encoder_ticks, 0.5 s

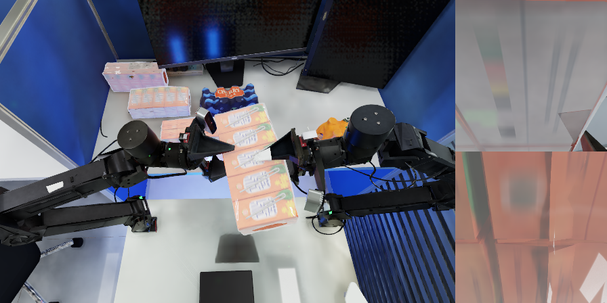R joints 83 42 67 -38 -11 -97, 20 -45 401, -7 97 -22, -3 22 98, 69. L joints -67 40 41 11 33 -89, 34 18 398, -17 -97 19, -4 20 98, 88. Camera -181 38 828, 47 -2 -88, -3 -100 1
2991,2525,2809,1618,1922,948,69,1290,2508,2518,2178,2422,1033,88

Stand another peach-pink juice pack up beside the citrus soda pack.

2991,2523,2808,1635,1920,950,50,1292,2510,2519,2167,2422,1035,87
